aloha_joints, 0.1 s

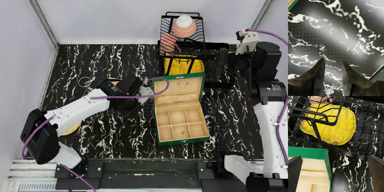R joints -2 61 73 -34 -15 -2, 325 -273 346, 90 23 -37, 23 -97 -5, 84. L joints -46 85 66 -49 5 9, 209 81 129, 20 -33 -92, -83 -56 2, 21. Camera -173 8 942, 51 2 -86, 1 -100 -2
[-0.797, 1.482, 1.151, -0.851, 0.095, 0.158, 0.26, -0.032, 1.060, 1.268, -0.597, -0.261, -0.040, 1.00]

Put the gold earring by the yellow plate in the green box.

[-0.522, 1.359, 1.045, -0.842, 0.083, 0.148, 0.25, -0.032, 1.060, 1.268, -0.597, -0.261, -0.040, 1.00]
